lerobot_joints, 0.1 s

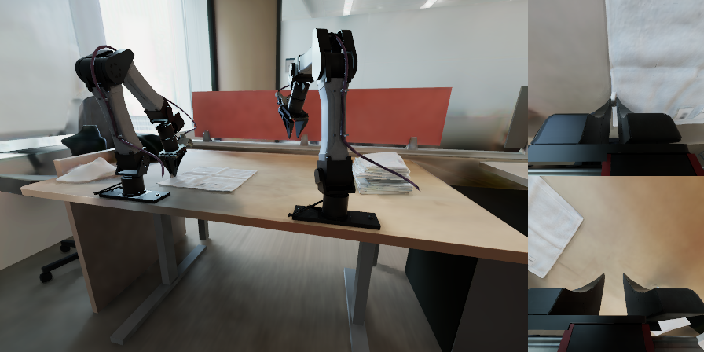R joints 23 101 95 -56 -6 -17, 373 -145 176, 39 28 -88, 65 -76 5, 37. L joints 3 75 37 -36 3 4, 217 316 22, 29 -4 -96, -2 -100 3, 9. Camera -583 -277 274, 93 25 -27, 26 -97 0
{"right_j1.pos": 22.8, "right_j2.pos": 101.4, "right_j3.pos": 95.3, "right_j4.pos": -55.6, "right_j5.pos": -6.1, "right_j6.pos": -16.8, "right_grip.pos": 42, "left_j1.pos": 3.4, "left_j2.pos": 74.9, "left_j3.pos": 37.0, "left_j4.pos": -35.6, "left_j5.pos": 3.2, "left_j6.pos": 4.0, "left_grip.pos": 10}

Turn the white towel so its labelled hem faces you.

{"right_j1.pos": 22.8, "right_j2.pos": 101.4, "right_j3.pos": 95.3, "right_j4.pos": -55.6, "right_j5.pos": -6.1, "right_j6.pos": -16.8, "right_grip.pos": 44, "left_j1.pos": 3.1, "left_j2.pos": 71.8, "left_j3.pos": 37.3, "left_j4.pos": -36.8, "left_j5.pos": 1.4, "left_j6.pos": 3.2, "left_grip.pos": 0}
